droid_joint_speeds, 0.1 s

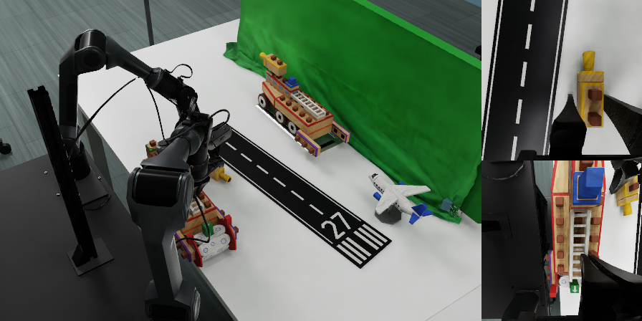R joints 48 89 -65 8 66 -45, 182 -60 126, -2 13 -99, 100 -1 -3, 5. L joints -24 106 -59 -26 37 71, 310 100 18, 10 -32 -94, -96 -27 0, 52. Camera -192 -832 994, 41 62 -67, 84 -55 0

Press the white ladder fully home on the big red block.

[-0.01, 0.01, 0.02, 0.01, 0.01, -0.02, 1.00, 0.00, 0.00, 0.00, 0.00, 0.00, 0.00, 0.47]
